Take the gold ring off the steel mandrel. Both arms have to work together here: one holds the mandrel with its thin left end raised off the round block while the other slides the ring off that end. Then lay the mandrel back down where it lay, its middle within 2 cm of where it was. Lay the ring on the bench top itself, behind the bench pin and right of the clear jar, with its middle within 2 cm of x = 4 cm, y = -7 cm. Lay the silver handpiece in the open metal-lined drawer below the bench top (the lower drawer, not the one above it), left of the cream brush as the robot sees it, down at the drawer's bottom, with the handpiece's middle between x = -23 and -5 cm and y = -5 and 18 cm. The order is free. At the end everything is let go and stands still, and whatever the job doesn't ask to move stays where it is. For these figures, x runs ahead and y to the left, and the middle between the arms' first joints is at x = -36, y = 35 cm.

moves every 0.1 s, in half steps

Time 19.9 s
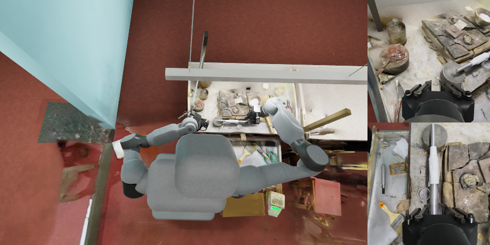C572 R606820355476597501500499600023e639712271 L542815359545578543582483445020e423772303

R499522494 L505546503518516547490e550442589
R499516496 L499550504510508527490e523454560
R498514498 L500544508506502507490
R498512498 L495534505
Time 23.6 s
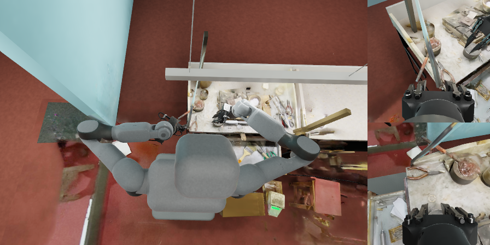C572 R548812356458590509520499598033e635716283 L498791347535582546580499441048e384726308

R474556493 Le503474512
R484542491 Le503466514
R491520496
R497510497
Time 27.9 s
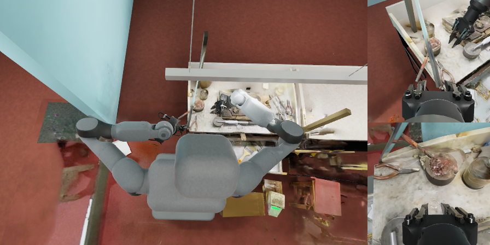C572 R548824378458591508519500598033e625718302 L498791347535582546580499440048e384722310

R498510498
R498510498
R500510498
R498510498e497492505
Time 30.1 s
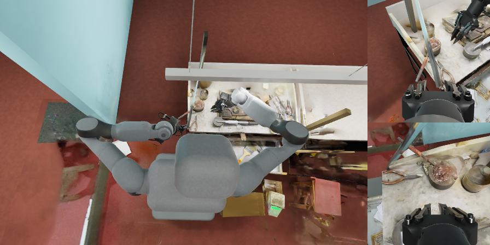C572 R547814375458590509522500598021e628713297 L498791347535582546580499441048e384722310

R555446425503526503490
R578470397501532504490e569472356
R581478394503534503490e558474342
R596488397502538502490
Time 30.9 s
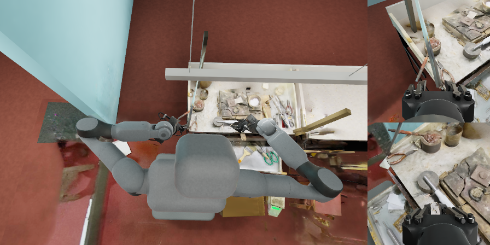C572 R582808345463587532564499577021e642706244 L498791347535582546580499441048e384722310

R638520474500540502490
R639522480500540502490
R637524481500538502490
R593542494500528502490
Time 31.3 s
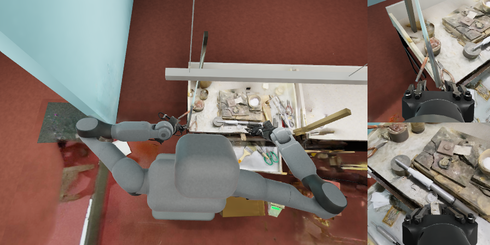C572 R607812342471586542582500558021e640704232 L498791347535582546580499441048e384722310

R553558509500518500490
R513552512498506500490
R498540511
R493520506
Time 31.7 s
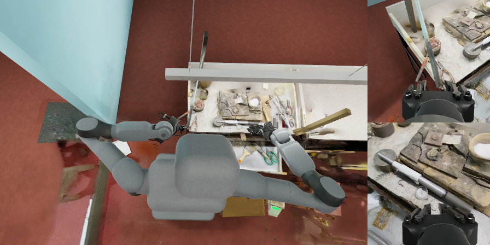C572 R610820345473586543584500554021e641704236 L498791347535582546580499441048e384722310

R496510499
hold
hold
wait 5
R497508505
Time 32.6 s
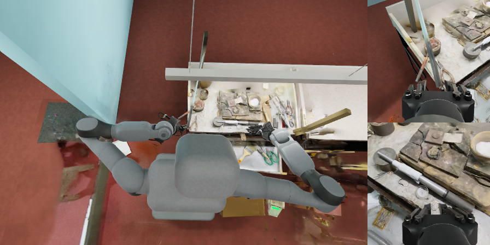C572 R610821345473586543584500553021e641704238 L498791347535582546580499441048e384722310

R494516511
R494520511
R494520511
R495516507
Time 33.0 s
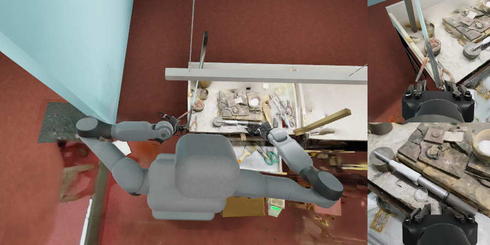C572 R609825347473586543585500553021e642705242 L498791347535582546580499441048e384722310

R495512505
R498506502
hold
hold
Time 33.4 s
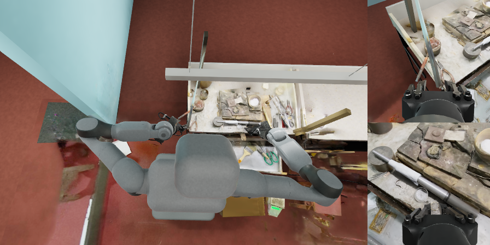C572 R608826348473586543584500554021e642705243 L498791347535582546580499441048e384722310

hold
R500500500500500500514
R500500500500500500510
R500500500500500500508
hold
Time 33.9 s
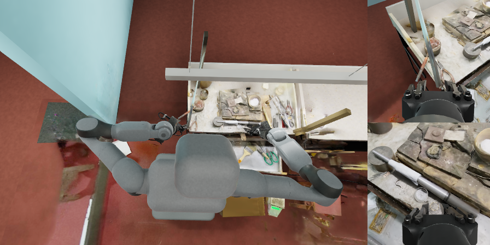C572 R608826348473586543584500554030e642705243 L498791347535582546580499441048e384722310

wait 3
R505490495
R508478488
R514454481
R515436476
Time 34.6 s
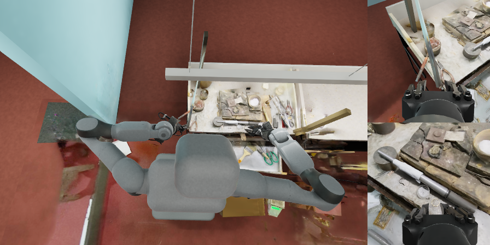C572 R609822345472587542584501554030e641704239 L498791347535582546580499441048e384722310

R514418470504502499516
R510410463502502500516
R507416466502502500522
R507428474504502499514
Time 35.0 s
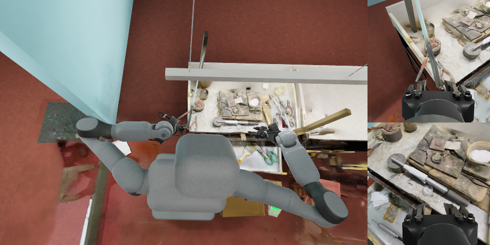C572 R610805337473587542584501554051e638702223 L498791347535582546580499441048e384722310

R504450483504502499512e486478462
R504466489502502500506e491476479
R502488489
R501496494
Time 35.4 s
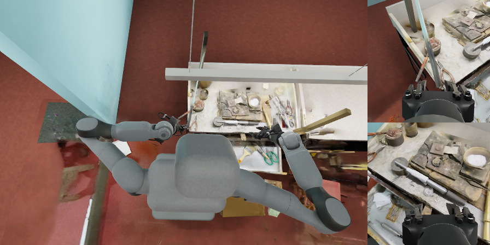C572 R611800335473586543585500553059e636700218 L498791347535582546580499441048e384722310

hold
hold
hold
hold
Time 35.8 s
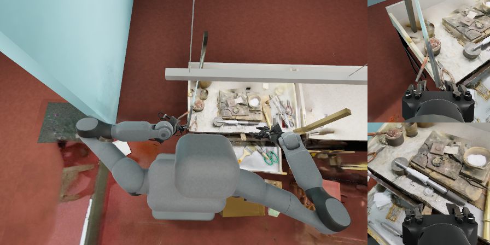C572 R611800335473586543585500553059e636700218 L498791347535582546580499441048e384722310

hold
hold
hold
hold
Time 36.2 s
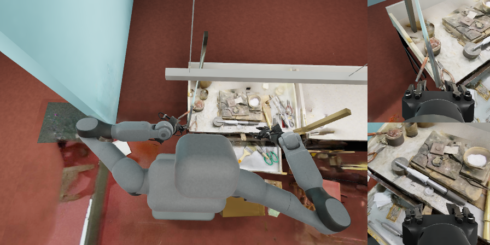C572 R611800335473586543585500553059e636700218 L498791347535582546580499441048e384722310

hold
hold
hold
hold
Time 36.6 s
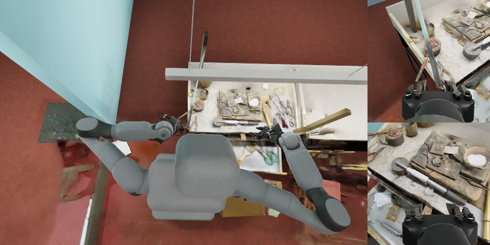C572 R611800335473586543585500553059e636700218 L498791347535582546580499441048e384722310

done
